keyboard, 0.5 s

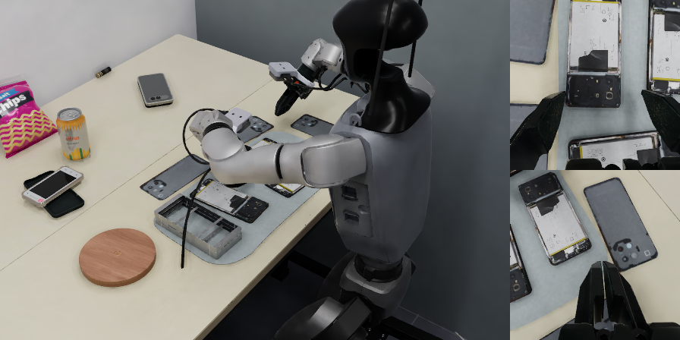R 59 845 1334, -58 77 -26, -40 1 92, 2. L -34 868 1165, 37 82 43, 79 -3 -61, 81. Camera 910, 0 61 79, 100 0 0

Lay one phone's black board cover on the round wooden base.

R> x1 L> d1 f15 w3 e1
